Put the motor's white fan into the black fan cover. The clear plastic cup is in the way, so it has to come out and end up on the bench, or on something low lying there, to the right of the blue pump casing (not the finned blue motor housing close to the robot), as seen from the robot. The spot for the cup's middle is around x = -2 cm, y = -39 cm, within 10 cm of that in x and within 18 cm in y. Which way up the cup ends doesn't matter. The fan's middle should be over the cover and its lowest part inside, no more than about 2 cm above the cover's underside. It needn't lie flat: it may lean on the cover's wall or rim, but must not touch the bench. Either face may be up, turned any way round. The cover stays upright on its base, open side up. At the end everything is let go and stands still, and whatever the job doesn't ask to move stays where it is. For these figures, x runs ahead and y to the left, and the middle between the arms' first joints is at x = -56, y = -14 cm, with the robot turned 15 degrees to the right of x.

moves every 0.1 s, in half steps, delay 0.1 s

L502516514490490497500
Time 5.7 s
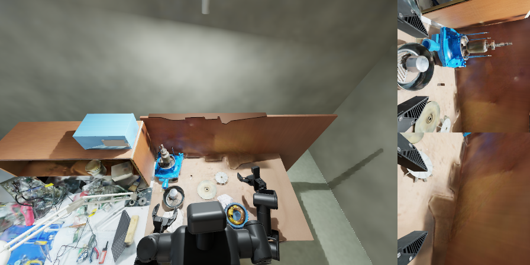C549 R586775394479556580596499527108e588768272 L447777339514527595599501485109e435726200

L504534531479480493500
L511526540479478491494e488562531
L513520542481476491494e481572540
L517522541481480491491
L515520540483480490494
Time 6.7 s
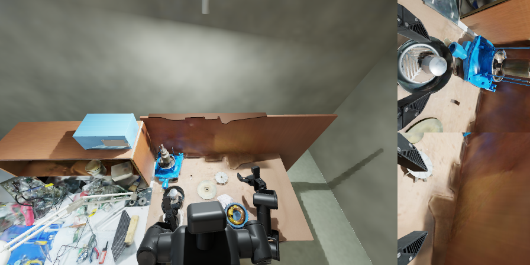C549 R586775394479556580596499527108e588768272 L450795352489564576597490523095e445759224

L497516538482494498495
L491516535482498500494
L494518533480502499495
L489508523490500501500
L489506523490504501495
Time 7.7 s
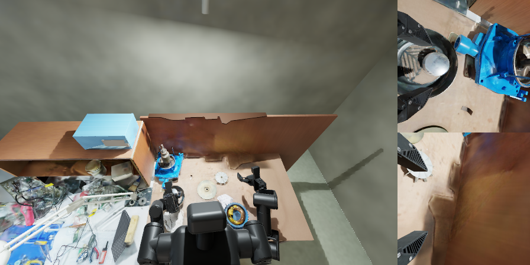C549 R586775394479556580596499527108e588768272 L450803361493584553598495522084e439773262

L493510511481518506493
L487514506477524509494e321410588
L489508505487516508495
L493500507
hold
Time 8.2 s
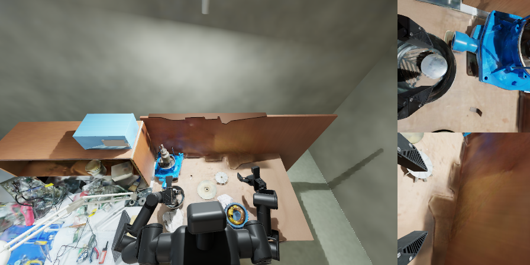C549 R586775394479556580596499527108e588768272 L448805364496591542600500509078e403761276

hold
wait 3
L498518500
L494536499
L498542500e484488496
L499534504e481484506
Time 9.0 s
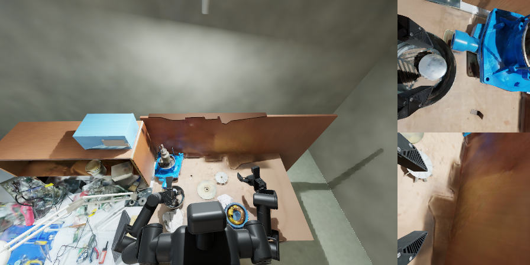C549 R586775394479556580596499527108e588768272 L448810364496590543600500509078e404761275

L497524506
L501514504
L501512504
L503512506e491492507
L503514504e489490509
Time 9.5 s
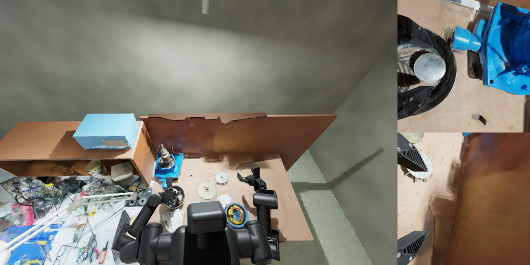C549 R586775394479556580596499527108e588768272 L447815366496591542600500509078e401759276

L499512506
L501514504
L499512506
L502508502
hold
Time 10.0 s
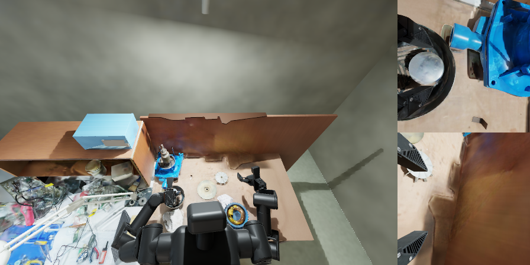C549 R586775394479556580596499527108e588768272 L447818367495591542600501509078e400758278

L504500499
L504500499
L504500499
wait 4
L502500500500500498473
L502500500500500500473
L500500500500500500480
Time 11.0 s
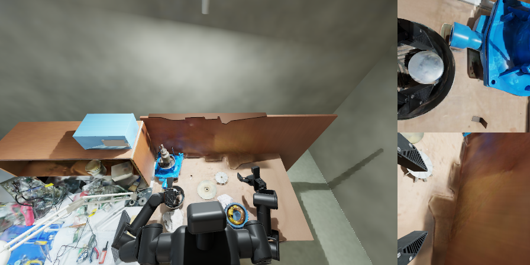C549 R586775394479556580596499527108e588768272 L447818367496591542600500509069e401759278

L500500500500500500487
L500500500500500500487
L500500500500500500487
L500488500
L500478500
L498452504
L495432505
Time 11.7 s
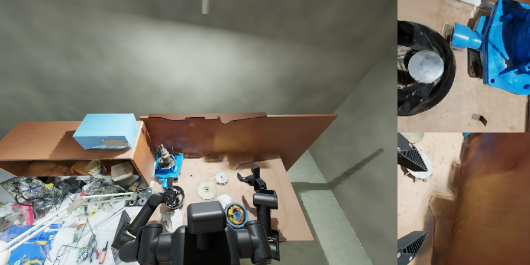C549 R586775394479556580596499527108e588768272 L448815366496591541600500509066e400758279

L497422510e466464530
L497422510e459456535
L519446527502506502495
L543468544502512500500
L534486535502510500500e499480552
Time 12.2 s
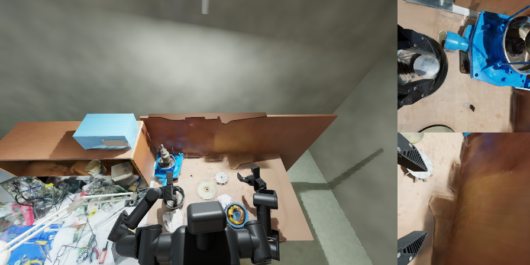C549 R586775394479556580596499527108e588768272 L451799369497591542600500506053e396752286

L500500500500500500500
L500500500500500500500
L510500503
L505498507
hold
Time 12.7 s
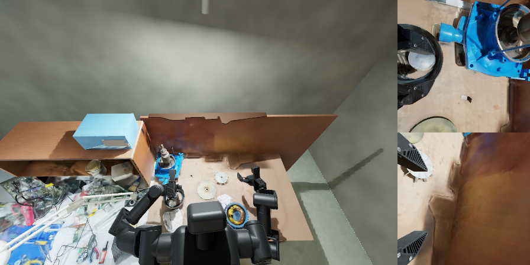C549 R586775394479556580596499527108e588768272 L454798372499591542600499504052e396750291

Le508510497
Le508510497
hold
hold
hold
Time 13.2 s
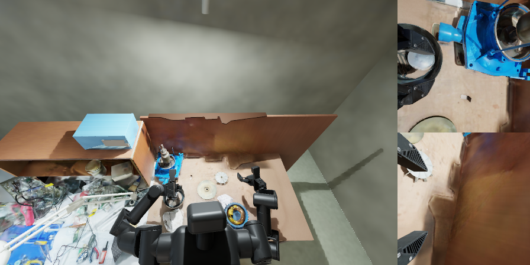C549 R586775394479556580596499527108e588768272 L454798372500591542600499503052e396751291

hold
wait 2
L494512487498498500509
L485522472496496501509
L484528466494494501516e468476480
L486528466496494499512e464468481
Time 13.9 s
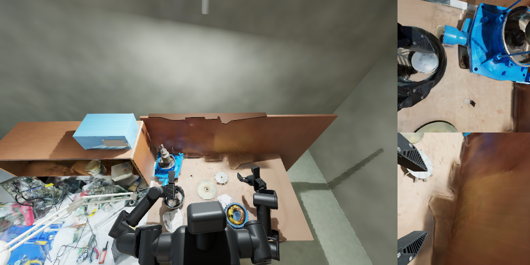C549 R586775394479556580596499527108e588768272 L452801369498592540600500506060e395751288

L484526466496496501518
L487528464494496501513
L492536483496498499509
L498542502e494492501
L499526504e493488509
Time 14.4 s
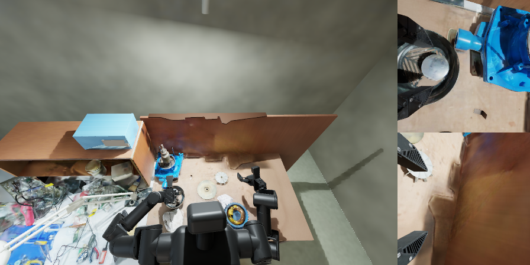C549 R586775394479556580596499527108e588768272 L449809363496593537600500510079e390747284

L497520508
L500524514
L501526510
L501512506
L501510506
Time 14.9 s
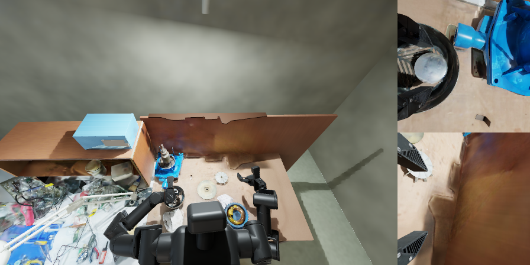C549 R586775394479556580596499527108e588768272 L448816365496593537600500510080e391747286

L501512508e497492508
L501512506e495492507
L497510508
L499512508
L501512508
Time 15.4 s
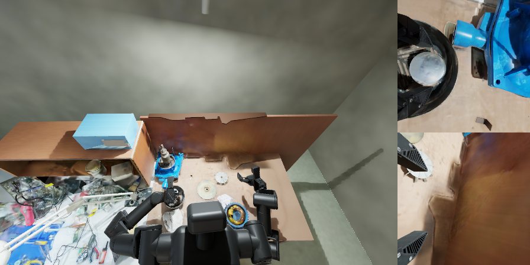C549 R586775394479556580596499527108e588768272 L448819366496593537600500510080e391747287

L503506504
hold
hold
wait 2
L500500502502500500494
L500500502502500500494
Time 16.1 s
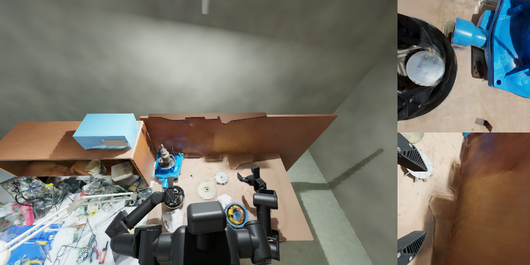C549 R586775394479556580596499527108e588768272 L448820367496593537600500510079e391748287

L502500498500500500488
L502500496498500498488
L502500498500500498488
L500500500500500500488
L498500498500500500488
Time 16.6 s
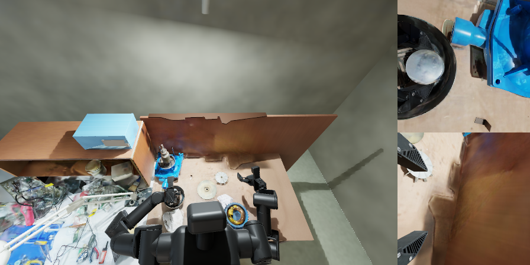C549 R586775394479556580596499527108e588768272 L449820367497593537600500510066e391748287

L498500498500500500494
L498500498500500500494
L500496498500500500494
L500492498500500500504
L500486500
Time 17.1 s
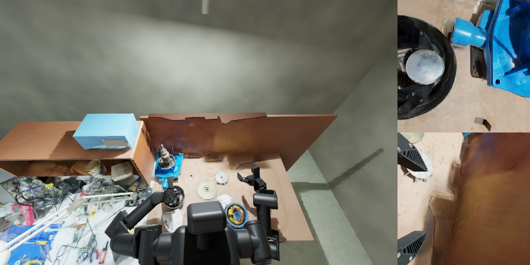C549 R586775394479556580596499527108e588768272 L448820367497593537600500510066e391747287

L498484500
L500488502
L500494502
L500496502
hold
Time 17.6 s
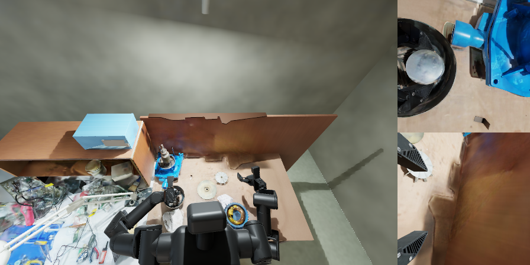C549 R586775394479556580596499527108e588768272 L448818367497593537600500510066e390746287

hold
L500470500
L500442500
L501428506
L501430506
L508438513502504500500
L518448520e497476538
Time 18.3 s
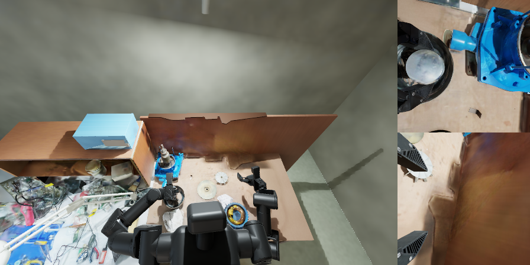C549 R586775394479556580596499527108e588768272 L449804366497593537600500509066e389743290

L536472537502510500500e513486554
L546492548502516502500
L549502545500514500500
L549502545500514500500
L550504549500514500500e532488563
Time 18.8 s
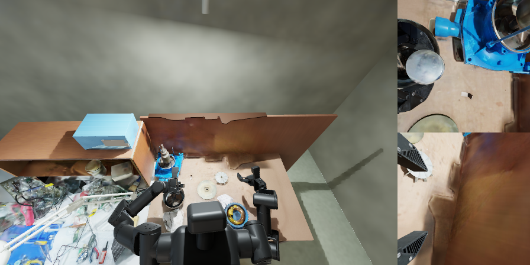C549 R586775394479556580596499527108e588768272 L459800375500593537600500499066e394743302

L548502549500514500500e529480560
L544500550500514502500
L552504549500514500500
L548504547500514500500
L546504546500514500500
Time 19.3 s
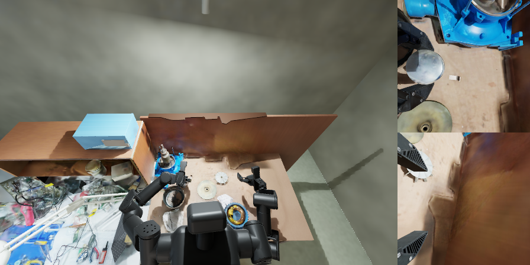C549 R586775394479556580596499527108e588768272 L472801387505593536599500485066e405741316

L550502551502514500500e544476552
L549502545500514500500e542474548
L544502546500514502500
L548504551500514502500
L546502546500512500500
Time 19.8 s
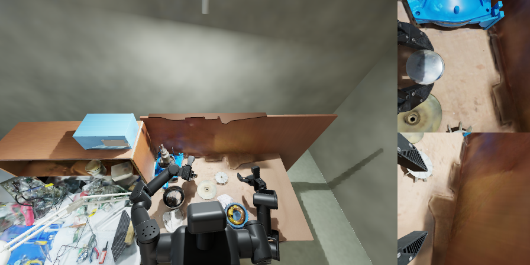C549 R586775394479556580596499527108e588768272 L485802399510593535596500472066e417737328

L546506546502514500500
L548510549502516502500
L540508537500512502500
L528518530500508500500
L525536527500508500500
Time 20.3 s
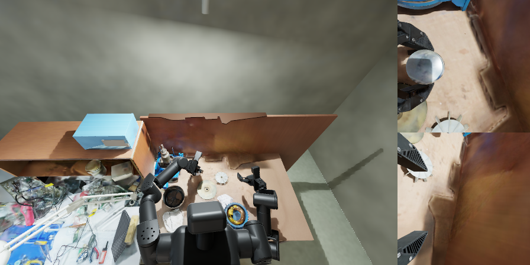C549 R586775394479556580596499527108e588768272 L497805410515593535592500460066e431731337

L518546518500506502500
L509542511
L503538506
L502522500
L502520498498502500500
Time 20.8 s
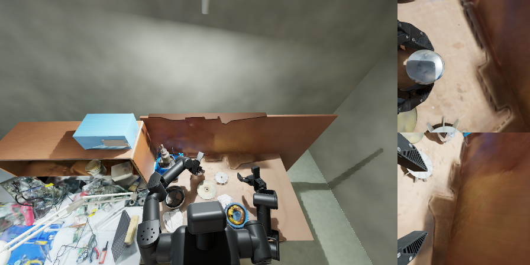C549 R586775394479556580596499527108e588768272 L500814414516593534590500457066e439730338

L502522502
L502520502
L502516502
L502516500
L500518500500502500500
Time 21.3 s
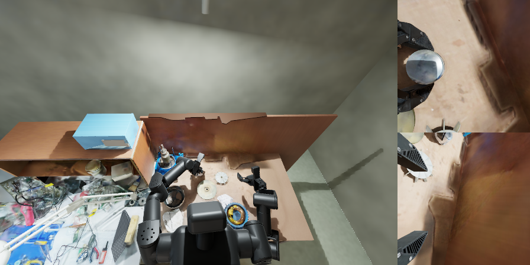C549 R586775394479556580596499527108e588768272 L501818414516593534590500456066e441731338

L502518500
L502514500
L502508498
L500504498
L500504498
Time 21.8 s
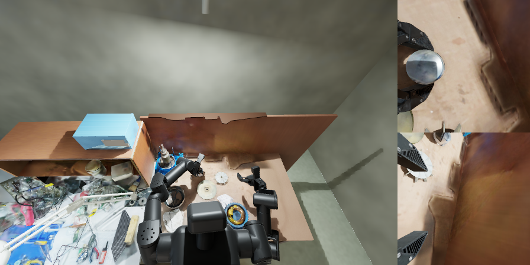C549 R586775394479556580596499527108e589768272 L501820414517593534589500455066e442731338

L500504498
hold
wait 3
R494516503493488491482 L500500500500500500514
R489532505486478482482 L500500500500500500509
R489536507483474476467 L500500500500500500520
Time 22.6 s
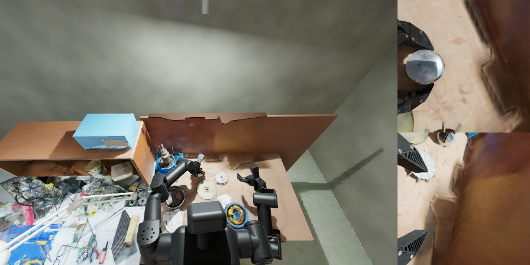C549 R585777395477559577595496532101e592766273 L501821414517593534589500455071e441731338

R487536506483472476475 L500500500500500500515
R489534509483472478467 L493472491500500500510
R489536507485474478477 L488444480
R493520505492484485485 L496454487
R493524505490482485477 L502456486501500496500
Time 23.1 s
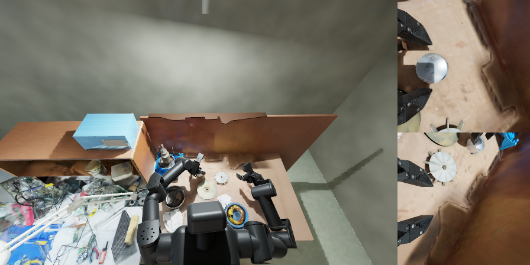C549 R582786396474574562583485554057e608755281 L499815412516593534590500456087e437731338

R491530507484476480481 L501444478
R493532507485476478468 L530448490500498486508
R493528509486478480477 L563464498501496474508
R493522505490482485485 L555480497501496478506
R495518507492484487477 L555486497501498478510
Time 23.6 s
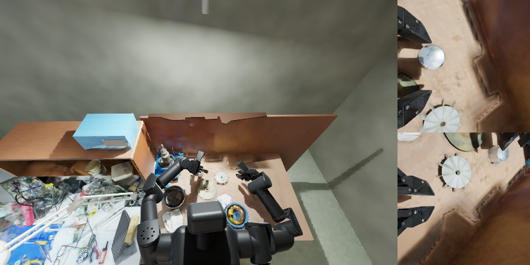C549 R579794397476585547568480571021e615746290 L506804410526590535590490458094e433732336

R493522507490482485481 L566484501501496474509
R495522507490482485489 L567484499501496476507
R493522507488480482500 L569492497499496476508
R495526507486478480500 L571498497499496474506
R495518507492484487500 L553504495501496480500
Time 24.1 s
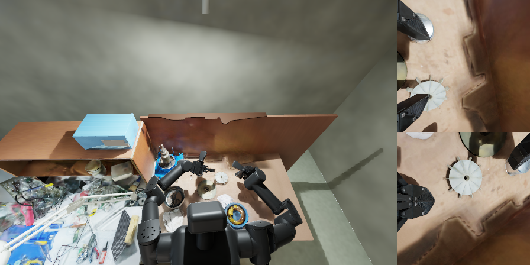C549 R577800398481592534552480583000e616739299 L523801410544582537587471461105e435737334

R495520509492484485500 L549516492501496480500
R493526507488480482500 L560522492501496476500
R489520507490484487500 L546522488498498484500
R495516507491486489500 L534524488498498488500
R495516507491486489500 L533520494500496486500
